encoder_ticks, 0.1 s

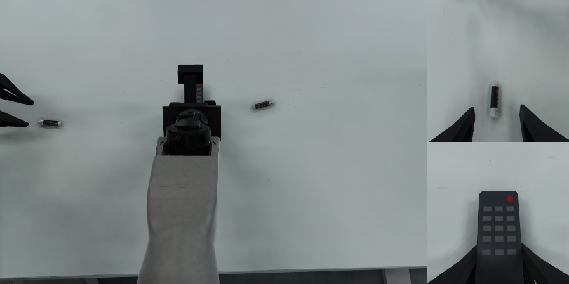R joints -42 -18 74 74 -44 -34 2, 601 156 14, 37 57 -73, 84 -54 0, 38. L joints -37 82 -23 -118 49 -9 -6, 330 309 54, 63 -50 -59, -62 -78 0, 44. Camera 404 -213 805, 22 34 -91, 83 -55 0
1572,1843,2895,2890,1544,1664,2076,38,1624,2977,1792,709,2608,1944,1982,44

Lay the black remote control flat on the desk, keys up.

1572,1843,2896,2890,1544,1665,2076,0,1635,2956,1790,719,2595,1950,1988,43
